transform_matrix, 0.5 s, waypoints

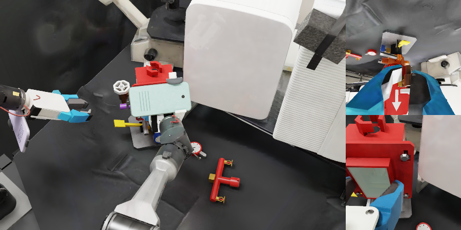R 430 -30 211, 65 58 -49, 66 -75 1, 68. L 315 141 194, 65 -31 -69, 44 90 1, 18. Camera -191 -482 1119, 53 34 -78, 54 -84 0
right matrix: 0.360 0.665 0.655 0.430 0.333 -0.747 0.576 -0.030 0.872 0.011 -0.490 0.211; gripper: 0.068
left matrix: -0.620 0.443 0.648 0.315 0.312 0.897 -0.315 0.141 -0.720 0.007 -0.694 0.194; gripper: 0.018

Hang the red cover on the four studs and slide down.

right matrix: 0.346 0.666 0.661 0.428 0.326 -0.746 0.581 -0.026 0.880 0.015 -0.475 0.212; gripper: 0.067
left matrix: -0.619 0.443 0.648 0.315 0.312 0.897 -0.315 0.140 -0.720 0.007 -0.693 0.194
